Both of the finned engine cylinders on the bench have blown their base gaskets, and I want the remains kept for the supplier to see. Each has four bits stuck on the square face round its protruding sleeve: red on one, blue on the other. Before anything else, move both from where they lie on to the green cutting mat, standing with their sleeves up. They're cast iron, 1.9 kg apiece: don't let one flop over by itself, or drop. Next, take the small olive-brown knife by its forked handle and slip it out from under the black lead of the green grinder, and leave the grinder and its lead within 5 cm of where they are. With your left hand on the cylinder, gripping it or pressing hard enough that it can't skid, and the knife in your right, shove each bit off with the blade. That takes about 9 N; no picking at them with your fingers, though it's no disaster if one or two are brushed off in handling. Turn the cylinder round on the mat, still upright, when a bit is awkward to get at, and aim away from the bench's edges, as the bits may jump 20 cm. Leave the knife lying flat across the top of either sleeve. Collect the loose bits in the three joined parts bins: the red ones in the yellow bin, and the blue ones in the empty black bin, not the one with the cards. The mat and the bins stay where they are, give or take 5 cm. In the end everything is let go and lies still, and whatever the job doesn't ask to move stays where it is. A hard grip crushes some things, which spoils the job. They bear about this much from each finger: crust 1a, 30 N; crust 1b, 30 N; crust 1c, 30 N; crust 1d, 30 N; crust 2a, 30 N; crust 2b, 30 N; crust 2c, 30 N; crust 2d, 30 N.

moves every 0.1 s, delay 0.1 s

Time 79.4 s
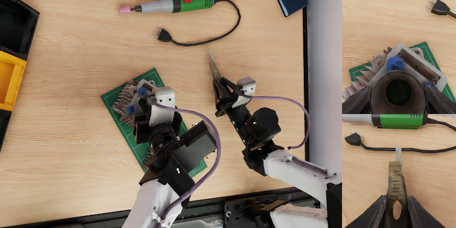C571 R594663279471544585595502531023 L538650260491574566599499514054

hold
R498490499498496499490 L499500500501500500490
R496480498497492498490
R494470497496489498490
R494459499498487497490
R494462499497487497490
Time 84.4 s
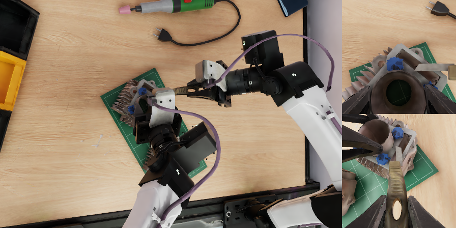C571 R562645268433573490504517598023 L538650260491573567599499514054

R500498502
R500498502
R500498501
R500498501
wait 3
R498500500502499501490
R497502500
R495504500503499502490
R494505499504499503490
R495505499503500503490
R497504498
R493501500
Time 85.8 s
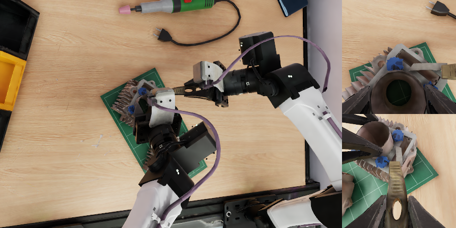C571 R561646269431572491503515599023 L538650260491573567599499514054

R487500501
R479499503
R474497506
R469495511
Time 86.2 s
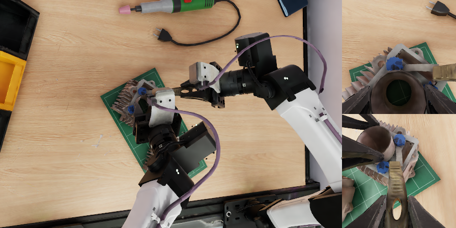C571 R558646268432573490503516599023 L537650260491574567599499514054

R462495514503500502490
R475502511
R490508508
R514509504499502498490
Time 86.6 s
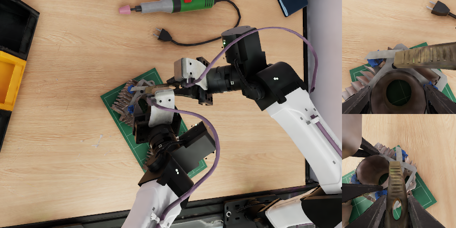C571 R547643269430571491500513599023 L537650260491574567599499514054

R530507502
R529507502
R535505498
R533498495501500500490
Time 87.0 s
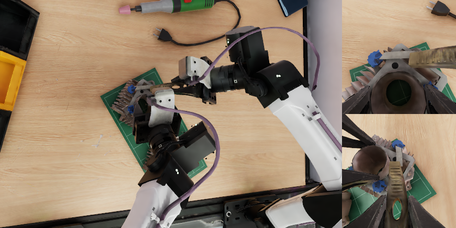C571 R554645271431572491503515599023 L537650260491574567599499514054

R531495492
R524494494
R521495495501498503490
R518497494501498503490
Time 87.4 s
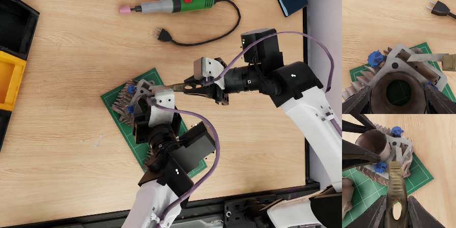C571 R560643270431572492504514599023 L537650260491574567599499514054

R518498493500498503490
R518498494500499503490
R516496494501499503490
R514496494501499503490
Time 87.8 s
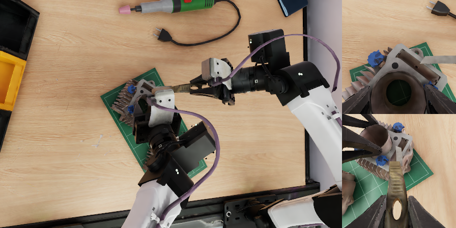C571 R564643270429570492503515599023 L537650260491574567599499514054

R514496494501499503490
R514496495501499503490
R512498495
R509499495
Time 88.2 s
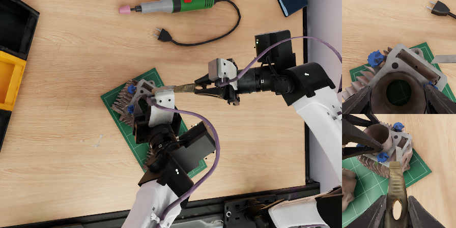C571 R567642270427568492503514599023 L537650260491574567599499514054

R506500494
R505500494
R505500494
R505499495
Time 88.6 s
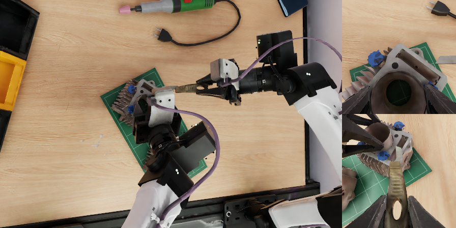C571 R567642269427568492502515599023 L537650260491574567599499514054

R505499497
R504499499
R502500499
hold
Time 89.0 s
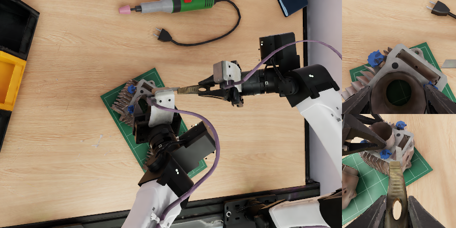C571 R569641269427567492502514599023 L537650260491574567599499514054

hold
hold
hold
R502499492502503499490 L501499501500504500490
R506497485504506498490 L501498501500508500490
